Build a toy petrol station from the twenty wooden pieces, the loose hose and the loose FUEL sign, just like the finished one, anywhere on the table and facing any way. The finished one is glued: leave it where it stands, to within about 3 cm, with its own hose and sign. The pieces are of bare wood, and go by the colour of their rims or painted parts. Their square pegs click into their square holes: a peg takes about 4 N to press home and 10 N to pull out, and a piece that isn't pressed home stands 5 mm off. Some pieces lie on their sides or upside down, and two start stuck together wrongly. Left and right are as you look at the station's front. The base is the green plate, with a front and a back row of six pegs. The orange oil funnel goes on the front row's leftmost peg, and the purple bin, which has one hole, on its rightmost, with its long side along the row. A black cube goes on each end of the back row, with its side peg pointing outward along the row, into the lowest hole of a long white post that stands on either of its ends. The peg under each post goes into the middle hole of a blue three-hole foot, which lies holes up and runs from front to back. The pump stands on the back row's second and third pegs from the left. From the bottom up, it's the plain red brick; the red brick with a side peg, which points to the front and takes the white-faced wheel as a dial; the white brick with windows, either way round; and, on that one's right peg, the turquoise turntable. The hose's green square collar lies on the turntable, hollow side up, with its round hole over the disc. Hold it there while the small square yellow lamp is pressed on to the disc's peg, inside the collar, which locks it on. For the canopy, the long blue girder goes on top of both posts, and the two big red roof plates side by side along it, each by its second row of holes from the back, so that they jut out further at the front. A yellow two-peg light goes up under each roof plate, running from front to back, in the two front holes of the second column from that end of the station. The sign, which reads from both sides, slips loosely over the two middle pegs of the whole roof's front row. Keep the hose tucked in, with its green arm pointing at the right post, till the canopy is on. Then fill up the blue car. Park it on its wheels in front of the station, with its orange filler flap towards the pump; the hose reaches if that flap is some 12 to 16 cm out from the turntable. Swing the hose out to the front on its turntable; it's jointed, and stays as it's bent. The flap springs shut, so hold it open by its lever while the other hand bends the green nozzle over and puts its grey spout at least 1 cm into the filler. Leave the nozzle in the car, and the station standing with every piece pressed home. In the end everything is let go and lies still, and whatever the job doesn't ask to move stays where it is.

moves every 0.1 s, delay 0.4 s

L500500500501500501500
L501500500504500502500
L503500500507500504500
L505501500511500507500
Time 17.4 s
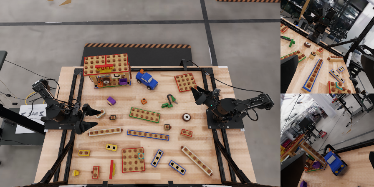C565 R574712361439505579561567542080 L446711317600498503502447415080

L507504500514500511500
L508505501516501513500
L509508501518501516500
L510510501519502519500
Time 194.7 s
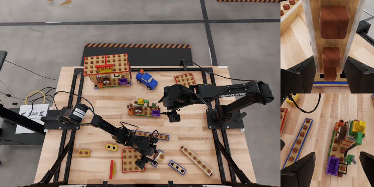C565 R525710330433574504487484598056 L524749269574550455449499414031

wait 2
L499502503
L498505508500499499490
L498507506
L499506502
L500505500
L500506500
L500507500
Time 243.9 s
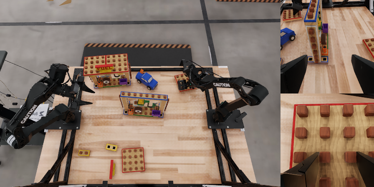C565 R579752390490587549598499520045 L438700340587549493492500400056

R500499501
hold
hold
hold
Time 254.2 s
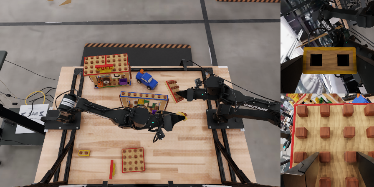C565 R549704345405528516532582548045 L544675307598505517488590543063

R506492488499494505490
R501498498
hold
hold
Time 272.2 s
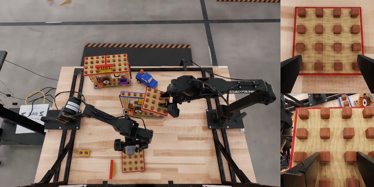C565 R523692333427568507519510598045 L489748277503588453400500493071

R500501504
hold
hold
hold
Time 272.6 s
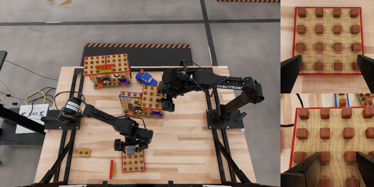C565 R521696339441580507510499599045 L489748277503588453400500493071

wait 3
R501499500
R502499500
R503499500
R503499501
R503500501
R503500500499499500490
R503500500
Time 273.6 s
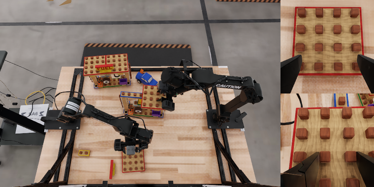C565 R521696340442581507510498600045 L489748277503588453400500493071

R503499501
R503499501
R503499500
hold
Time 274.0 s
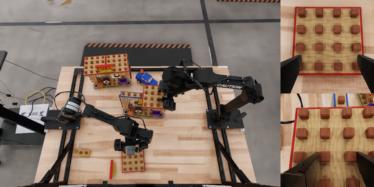C565 R522696340442581506509499600045 L489748277503588453400500493071

hold
hold
hold
R500503500
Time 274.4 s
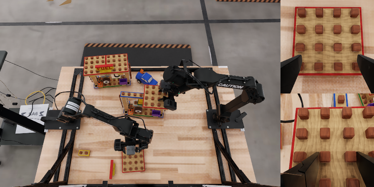C565 R523695340442581506509499600045 L489748277503588453400500493071

R500506502
R500506501
R500506500
R500507500
R500508500
R501510500499500499490
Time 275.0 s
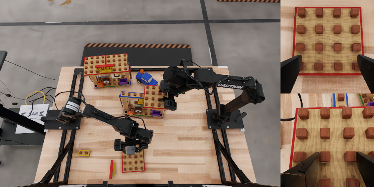C565 R523697340442581506509499600045 L489748277503588453400500493071

R501512500499500498490
R500508500
R501510499499500497490
R501513500499500495490
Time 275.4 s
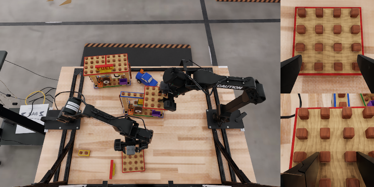C565 R523700340442581506509500600045 L489748277503588453400500493071

R501514500498500495490
R502514500499500495490
R502515500499500495490
R502515500499500494490
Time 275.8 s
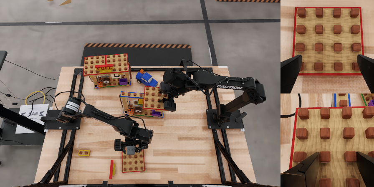C565 R523700340442581505509500600045 L489748277503588453400500493071

R503514500498500494490
R502513500498500495490
R502510500499500497490
R500500500500500500490
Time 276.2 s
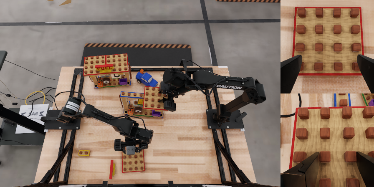C565 R523701340442581504509501600045 L489748277503588453400500493071

R500500500500500500490
R500504500
R500503500
R500504500
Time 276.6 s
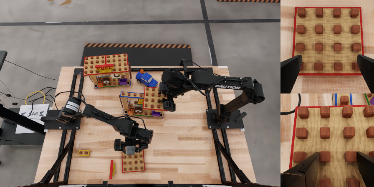C565 R523702340443582504509501600045 L489748277503588453400500493071

R501504500
R501504500
R501503500
R501502499
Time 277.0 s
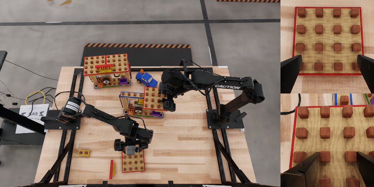C565 R523702340444583504509501600045 L489748277503588453400500493071

R501502499500500499514
R500502500500500500508
R501503500500500499505
hold
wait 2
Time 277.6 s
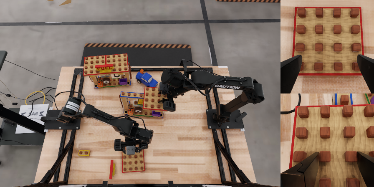C565 R524702340444583504508501600051 L489748277503588453400500493071

hold
R508489500
R516478499
R513468519
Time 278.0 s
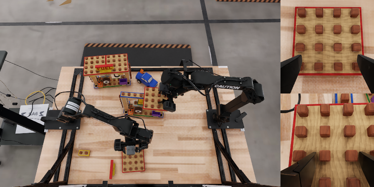C565 R524702340445583504508501600053 L489748277503588453400500493071

R505465539
R501464551
R500464550
R501463550
R501465550501500500500
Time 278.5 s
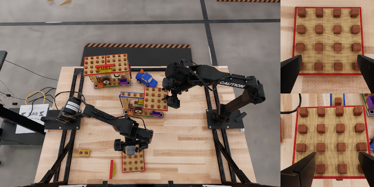C565 R528694345445584504509502600053 L489748277503588453400500493071

R501479529
R500493509
hold
hold
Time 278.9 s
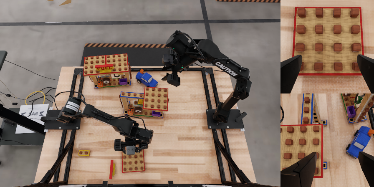C565 R527678368445584503509502600053 L489748277503588453400500493071

hold
hold
L500505497499500500491
L501509493498500500491
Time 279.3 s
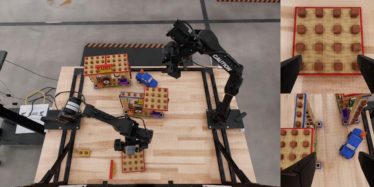C565 R527676370445584503508501600053 L489748277503588453400500493071

L501511493497500500494
L501511493
L501512493
L501513493
L501513493
L500508495500500500470
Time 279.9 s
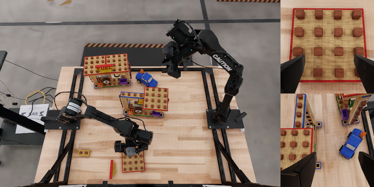C565 R527676370445584503508501600053 L489752275504587450400500493062

L500503499500500500470
L500501500500500500481
L500501500500500500487
L500500500500500500487
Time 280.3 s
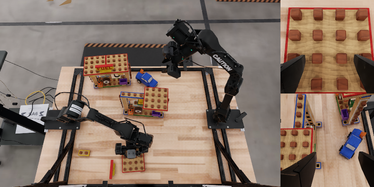C565 R527676370445584503508501600053 L489756272503587450400500493051

L501500501500500500487
L500483500
L500465500
L480459501
L459463503
L470479502
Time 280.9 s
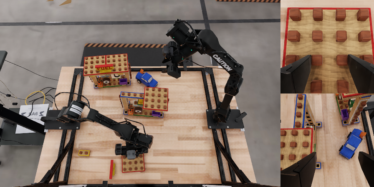C565 R527676370445584503508501600053 L489755272503587450400499493045

L491492501
hold
hold
hold
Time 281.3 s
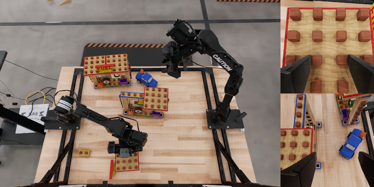C565 R527676370445584503508501600053 L480742273503587450400499493045

hold
L480486502500508500490
L459473504500516499490
L469480502500512500490
L488494500500504501490
hold
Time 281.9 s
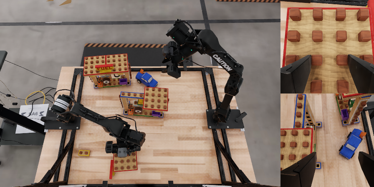C565 R527676370445584503508501600053 L478740273503587450400500494045

hold
hold
hold
hold
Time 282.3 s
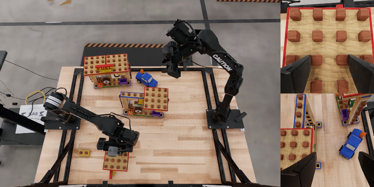C565 R527676370445584503508501600053 L469734273496586450400500506045

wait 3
L496501500
L486502499
L472507499
L459511500
L453514502
L452516504
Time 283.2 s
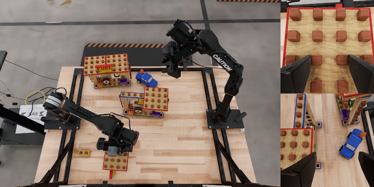C565 R527676370445584503508501600053 L467734274496587450400500507045

L456516506
L464515506
L477510504
L490504502
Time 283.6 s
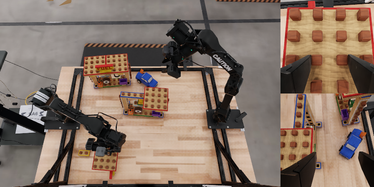C565 R527676370445584503508501600053 L452738274496587450400500507045

hold
hold
hold
hold
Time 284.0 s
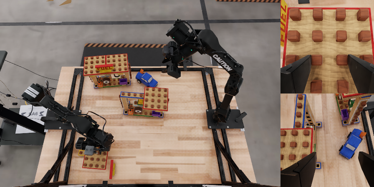C565 R527676370445584503508501600053 L439743276496587450400500507045

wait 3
L495502500
L489505500
L485506501
L485506501
L486506501
L486506501
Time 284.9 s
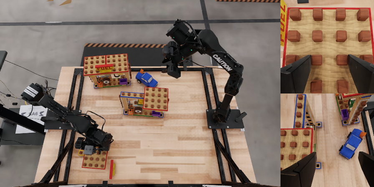C565 R527676370445584503508501600053 L437744276497587450400500507045

L486506502
L487505501
L488505501
L489504501
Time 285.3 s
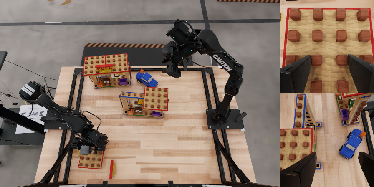C565 R527676370445584503508501600053 L431746276497587450400500507045

L490504501
L494502500
L498503500
L500505500
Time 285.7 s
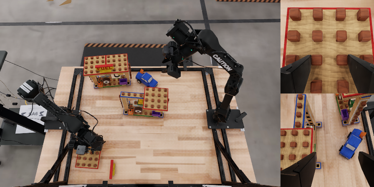C565 R527676370445584503508501600053 L427748276497587450400500507045

L500506501
L499507501
L498507501
L499507501
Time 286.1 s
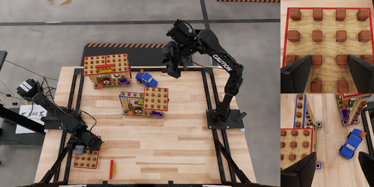C565 R527676370445584503508501600053 L425749276497587450400501507045

L499506501
L499503500
L499504501501500501490
L498505502
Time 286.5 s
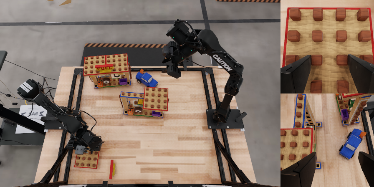C565 R527676370445584503508501600053 L425751277497586450400501507045

L499505502
L498505503501500501490
L498505503
L498504502502500501490
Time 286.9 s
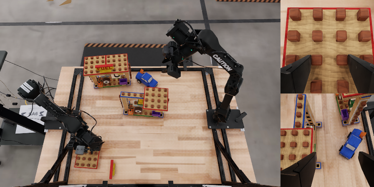C565 R527676370445584503508501600053 L425752276497586449400500507045

L497505503502500502490
L497504502
L498504502
L499501500501500500490
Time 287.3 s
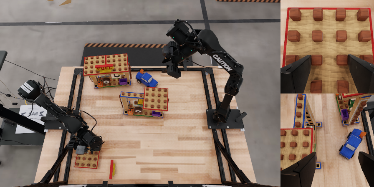C565 R527676370445584503508501600053 L425753277497586449400500507045

L501497498499500499490
L501498499
hold
hold
